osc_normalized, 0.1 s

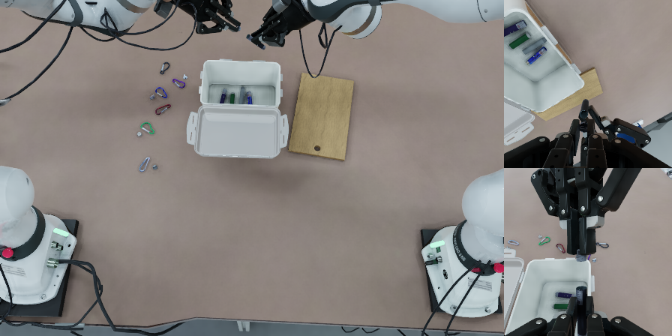R 503 -6 217, -1 71 -70, 100 1 0, 13. L 504 53 260, 0 -72 -70, 84 -37 38, 13. Camera -271 -11 1123, 41 1 -91, 3 -100 1

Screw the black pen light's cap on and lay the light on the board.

[0.000, 0.000, 0.000, 0.000, 0.000, 0.000, 0.99, -0.002, -0.015, -0.017, 0.002, 0.032, 0.035, 1.00]
